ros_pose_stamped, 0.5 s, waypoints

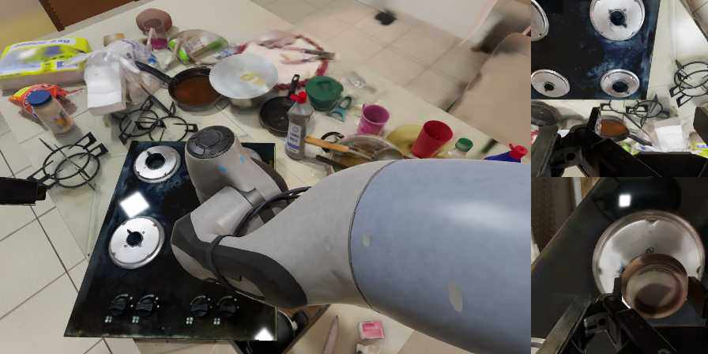R 407 87 109, 0 0 -100, -71 70 0, 64. L 346 375 394, 46 -2 -89, 0 100 -2, 88. Camera 150 0 764, 54 2 -84, 4 -100 0
right_pose: {position: {x: 0.4073, y: 0.0865, z: 0.1089}, orientation: {x: 0.387, y: -0.922, z: 0.000, w: 0.002}}
right_gripper: {position: 0.0644}
left_pose: {position: {x: 0.3465, y: 0.3754, z: 0.3945}, orientation: {x: -0.003, y: 0.971, z: -0.011, w: 0.238}}
left_gripper: {position: 0.0880}

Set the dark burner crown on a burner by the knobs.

right_pose: {position: {x: 0.4073, y: 0.0878, z: 0.0861}, orientation: {x: 0.388, y: -0.921, z: 0.002, w: 0.002}}
right_gripper: {position: 0.0541}
